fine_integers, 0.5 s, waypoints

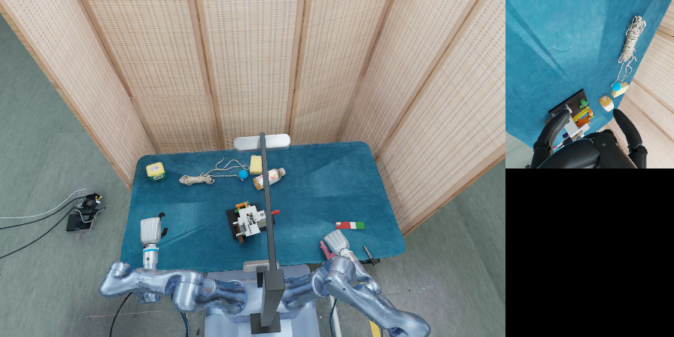R 221 -337 74, -7 22 -97, 91 41 2, 32, tips -32 98 113, -52 122 134, -52 87 95, -55 85 65, -70 83 53. L 332 409 206, 53 -50 -69, 82 7 57, 50, tips 25 94 124, 45 132 140, 38 76 82, 48 74 63, 62 70 51. Camera -181 36 1406, 54 -2 -84, -6 -100 -1
22149,-33745,7447,-16059,-24791,-2176,3213,-3191,9804,11287,-5163,12214,13439,-5242,8680,9493,-5506,8459,6478,-7043,8275,5310,33231,40883,20610,17254,15681,810,5048,2452,9444,12395,4487,13160,14047,3823,7580,8241,4826,7447,6322,6244,7026,5124

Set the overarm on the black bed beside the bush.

20868,-36287,5710,-17321,-23690,-2341,3882,-3157,9832,11224,-5152,12128,13413,-5242,8680,9492,-5506,8459,6478,-7042,8275,5310,33237,40883,20623,17261,15686,821,5258,2448,9455,12380,4487,13154,14046,3822,7580,8240,4826,7447,6322,6234,7027,5108
